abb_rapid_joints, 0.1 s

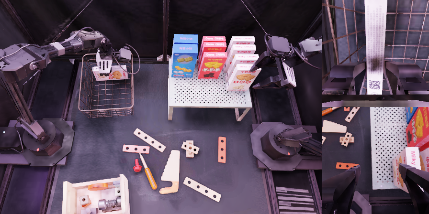R joints -72 -42 27 38 90 -69, 130 -291 328, 0 65 -76, 100 1 1, 56. L joints 55 14 15 5 58 46, 331 260 64, 7 2 -100, -99 -10 -7, 21. Camera -293 8 957, 44 0 -90, 2 -100 1
T_ROB_R: MoveAbsJ [-72.1,-41.9,26.7,38.1,90.2,-68.6], vmax, fine, tool0;
T_ROB_R: g_MoveTo 56.5;
T_ROB_L: MoveAbsJ [54.7,14.4,15.1,4.9,57.9,45.5], vmax, fine, tool0;
T_ROB_L: g_MoveTo 21.1;

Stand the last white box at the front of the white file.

T_ROB_R: g_MoveTo 57.2;
T_ROB_L: MoveAbsJ [54.3,13.6,13.7,4.9,60.0,45.3], vmax, fine, tool0;
T_ROB_L: g_MoveTo 0.0;
